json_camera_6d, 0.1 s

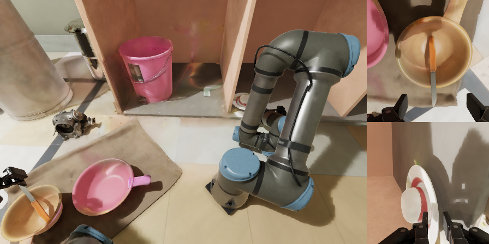R 392 -73 975, -11 -30 95, 10 95 31, 25. L -540 221 515, -18 52 84, -71 52 -48, 87. Camera 692, -3 -69 -72
{"right": {"position": [0.392, -0.073, 0.975], "rotation": [0.989, -0.127, 0.074, 0.099, 0.946, 0.309], "gripper": 0.025}, "left": {"position": [-0.540, 0.221, 0.515], "rotation": [0.682, 0.679, -0.272, -0.708, 0.520, -0.477], "gripper": 0.087}}

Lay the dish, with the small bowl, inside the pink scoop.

{"right": {"position": [0.392, -0.073, 0.974], "rotation": [0.989, -0.127, 0.074, 0.099, 0.946, 0.310], "gripper": 0.024}, "left": {"position": [-0.540, 0.221, 0.515], "rotation": [0.682, 0.680, -0.271, -0.708, 0.520, -0.477], "gripper": 0.088}}
